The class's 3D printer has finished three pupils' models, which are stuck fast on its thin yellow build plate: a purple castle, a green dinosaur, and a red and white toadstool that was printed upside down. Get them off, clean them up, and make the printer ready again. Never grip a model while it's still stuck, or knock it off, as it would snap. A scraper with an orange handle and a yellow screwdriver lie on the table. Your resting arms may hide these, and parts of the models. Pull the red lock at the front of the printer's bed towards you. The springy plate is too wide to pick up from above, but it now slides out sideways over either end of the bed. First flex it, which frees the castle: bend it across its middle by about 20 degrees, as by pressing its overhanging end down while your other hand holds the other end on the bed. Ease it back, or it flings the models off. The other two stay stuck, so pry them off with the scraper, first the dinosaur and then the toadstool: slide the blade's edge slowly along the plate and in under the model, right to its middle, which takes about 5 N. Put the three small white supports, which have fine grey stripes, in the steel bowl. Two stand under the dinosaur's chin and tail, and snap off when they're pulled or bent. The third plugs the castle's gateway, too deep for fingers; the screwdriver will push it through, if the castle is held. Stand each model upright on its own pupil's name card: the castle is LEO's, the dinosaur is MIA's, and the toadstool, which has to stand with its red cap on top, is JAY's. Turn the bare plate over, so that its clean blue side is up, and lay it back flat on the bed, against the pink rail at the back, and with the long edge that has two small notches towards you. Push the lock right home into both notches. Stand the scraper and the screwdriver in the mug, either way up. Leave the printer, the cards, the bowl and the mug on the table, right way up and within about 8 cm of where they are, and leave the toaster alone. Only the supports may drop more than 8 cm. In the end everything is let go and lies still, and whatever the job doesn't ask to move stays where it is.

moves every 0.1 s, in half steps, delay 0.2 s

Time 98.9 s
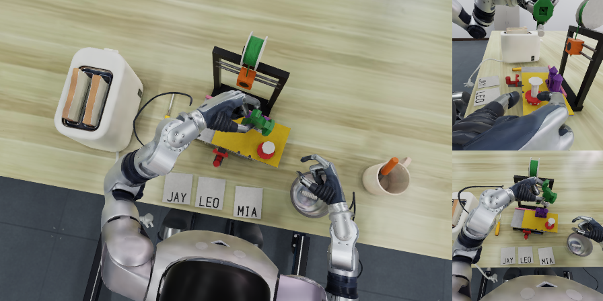C580 R544662271409509541541497591023e558659191 L517638288586537464543489590013e449652259

R436458550518494543500
R436458550518492543505
R434456551520492543505
R453472533513494528500
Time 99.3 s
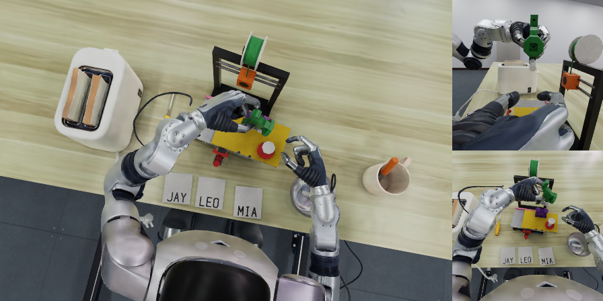C580 R536654279410484539541495591024e554665199 L517638288586537464543489590013e449652259

R474488513506494511500
R486496501
R488494500
R488492500
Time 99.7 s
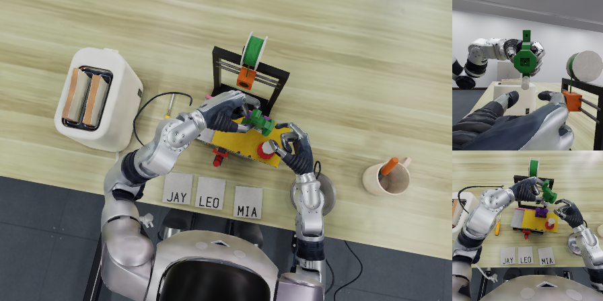C580 R530651284412469537540496591026e550668206 L517638288586537464543489590013e449652259

R488492500
R488492500
R488492500
R488492500
R490494500
R494496499
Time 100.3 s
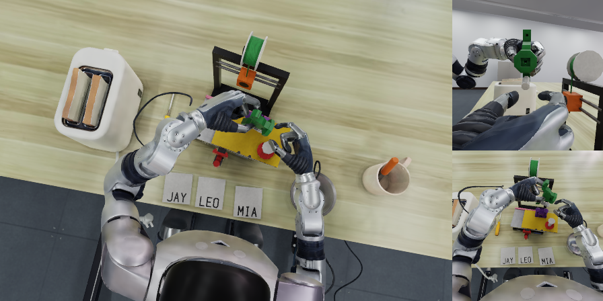C580 R530651285412469536540495592026e550668206 L517638288586537464543489590013e449652259

R496496501
R496496501
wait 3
R483494505500504502500
R470490512500508500500
R464488515502508498500
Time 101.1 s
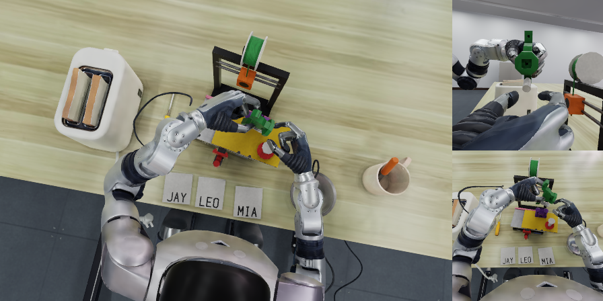C580 R528650285413467536539496592026e549669207 L517638288586537464543489590013e449652259

R468490514
R472492513
R475494511
R483498507
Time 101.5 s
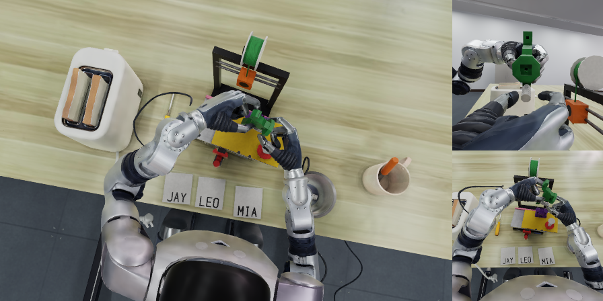C580 R523648287414467538542495591026e547670209 L517638288586537464543489590013e449652259

R492500503
R496500501500500498472
R498500500500500498472
R498500500500500498492
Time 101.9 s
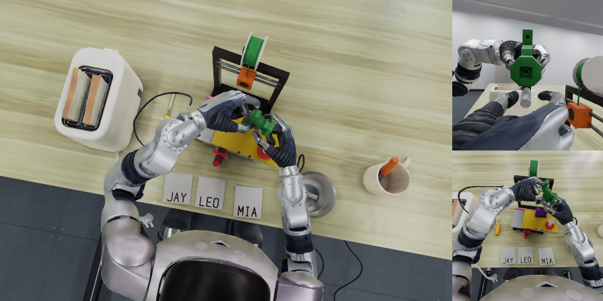C580 R521647288413468538542495591011e546670211 L517638288585537464543489590013e449652259

R498500500500500500492
R498500500500500500492
R506502497
R511504494
R519508491
R523508490
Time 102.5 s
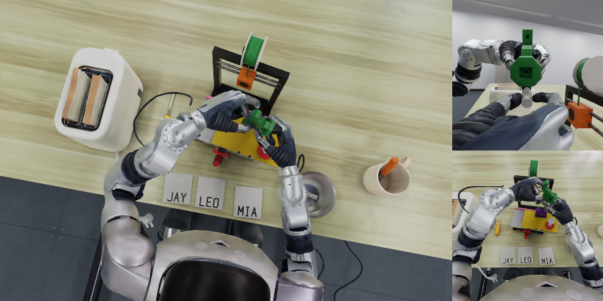C580 R521647288413468538542495591011e546670210 L517638288585537463543489590013e449652259

R525510491 L497498505
R519506493
R519506493
R517508493
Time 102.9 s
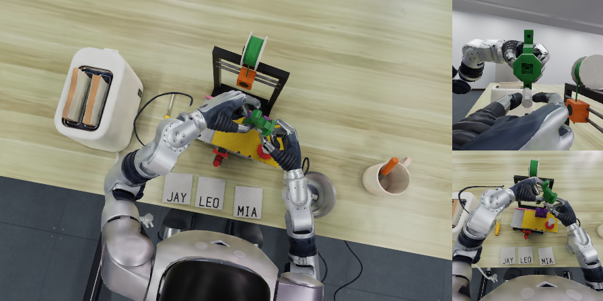C580 R524649286413468538542495591012e548669208 L517638288586537464543489590013e449652259

R517508493
R511506496
R508502499
R504502499
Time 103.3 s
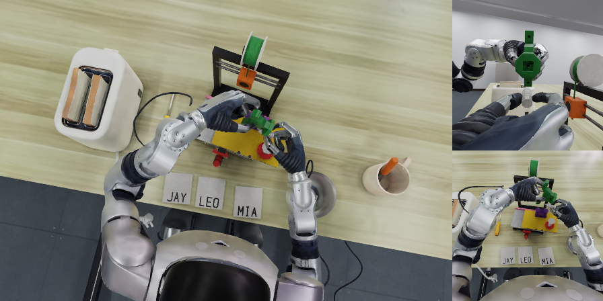C580 R526649285413468538542495591012e548669207 L517638288586537464543489590013e449652259

R504502499
R504502499
R504502499
R504502499
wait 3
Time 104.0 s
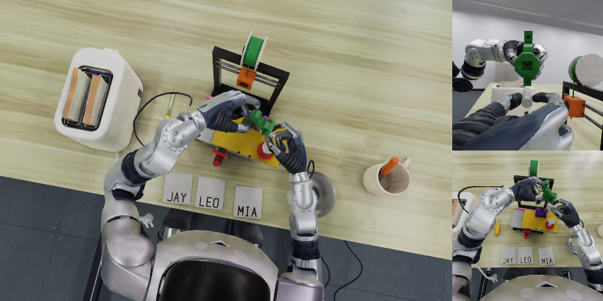C580 R527650285414468539542495590012e549669205 L517638288586537464543489590013e449652259

hold
R521514484497500494492 L500516488511510506490
R545526469494502489492 L500530476520518511490
R542520474496502491492 L502530477518518511490
R542522472495502483492 L505532473518520511490
R545534466487500472492 L505538471523522512490
R535528471488502476492 L502534477516518511490
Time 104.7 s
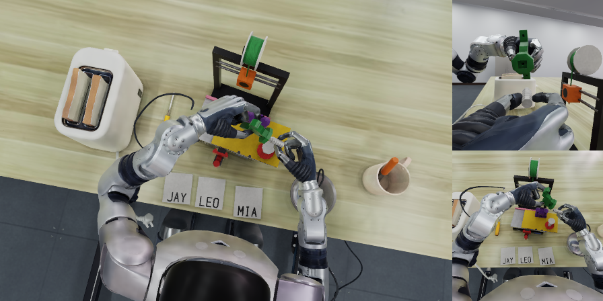C580 R533654280412475540542496591012e552666200 L517642285579546461552481583013e446652257

R535524471489502474492 L502534475518520511490
R540532464486502470492 L503540473521522513490
R537530471487502474492 L502536477518518511490
R537528471489502472492 L502536475518518511490
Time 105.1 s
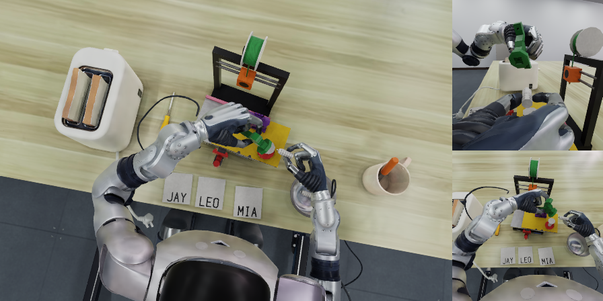C580 R540661273409495541541498591012e556662194 L517647280571557458563475573013e444652256

R545534466486502466492 L501540471521522513490
R539532471487502472492 L500534478516518511490
R541530470487504472492 L502534475518518511490
R547538465484504466492 L501540471521520513490
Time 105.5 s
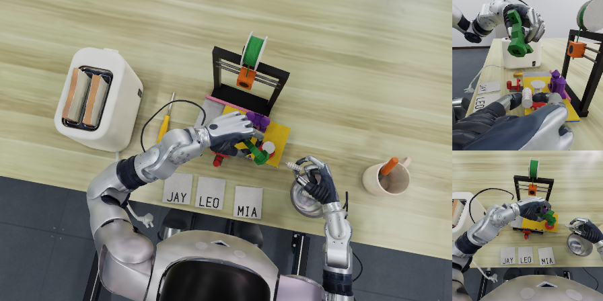C580 R546666268410514541541499591012e559657188 L518653276561568459574471561013e442652255

R541532470487502472492 L500534478516516509490
R543532470488502470492 L500536476516518511490
R549538465486504466492 L501540473521520513490
R541532468486504470492 L500534478516516509490
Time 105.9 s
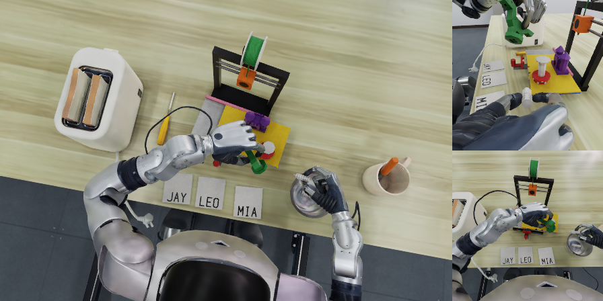C580 R552672262413531539541500591012e560653184 L518658272552576461581470549013e441651255

R543532470486502470492 L502532475518518511490
R550538463483502464492 L501536473521520513490
R545534468484504470492 L500532478516518511490
R528516485493504483492 L500534476518520511490
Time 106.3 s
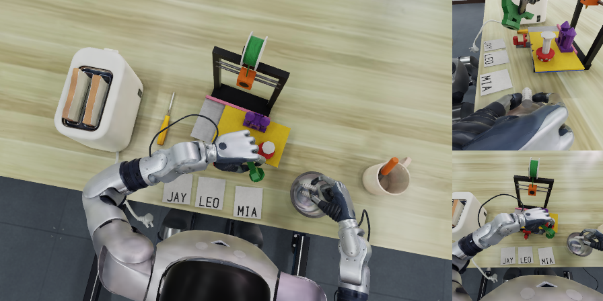C580 R558678256421550535541501591012e561650182 L518664268541585466589471535013e441651255

R518504497499504492492 L501540471523522512490
R514502498 L501548463527526515490
R512502498 L503548461529528517490
R512500498 L505546459529530515490
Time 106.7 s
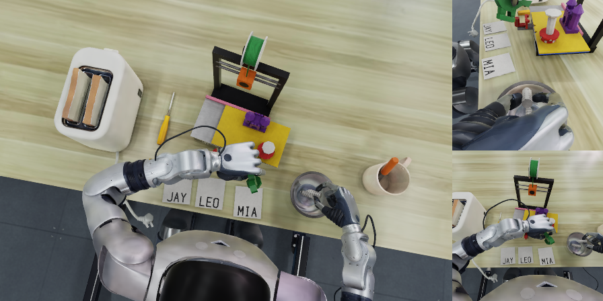C580 R560680254424555534542501591012e561648181 L518670263530592474595475519013e442651255

R512502498 L504546457529530515490
R512500498 L503532469516520511490
R510500498 L503526471516518509490
R512502498 L501526473516516509490
